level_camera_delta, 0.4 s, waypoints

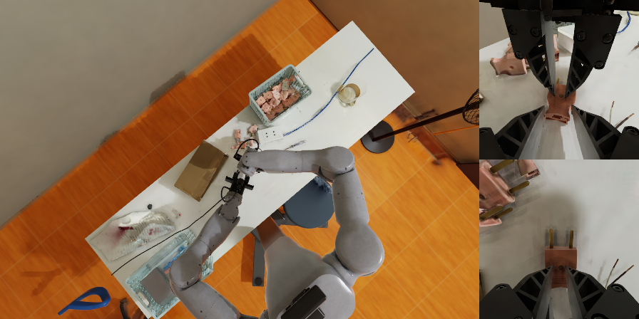R 50 1103 42, 0 100 0, 86 0 -51, 11. L 38 1113 15, 28 50 82, 95 0 -32, 28. Camera 1129, 1 100 6, 100 -1 0

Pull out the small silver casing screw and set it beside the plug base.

R500500500500500500489 L500500500500500500494
